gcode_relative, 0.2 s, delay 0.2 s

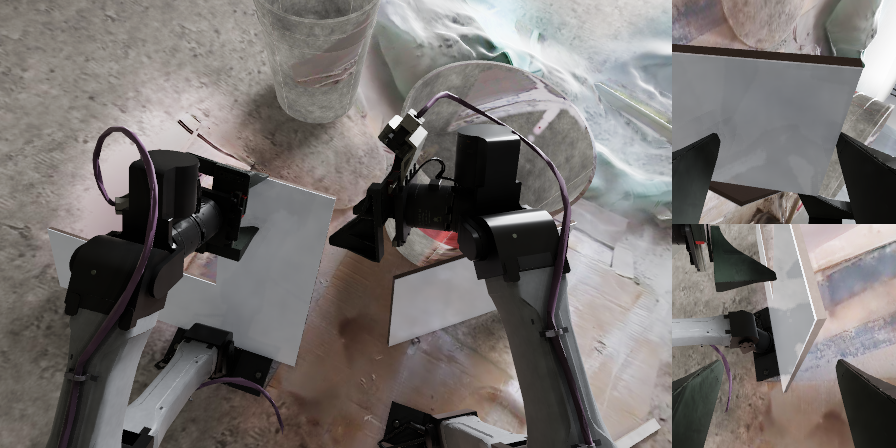R 228 50 343, -2 93 -36, 85 -17 -49, 86. L 225 202 307, 74 1 -68, 68 0 74, 87. Camera -5 21 844, 40 8 -91, 30 -95 5

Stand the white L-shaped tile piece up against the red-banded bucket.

T1 G91 G1 X-0.3 Y11.4 Z-6.3 A0.7 B0.5 C1.7 S86.6
T2 G91 G1 X4.7 Y0.1 Z8.0 A-0.4 B-1.7 C0.6 S86.8
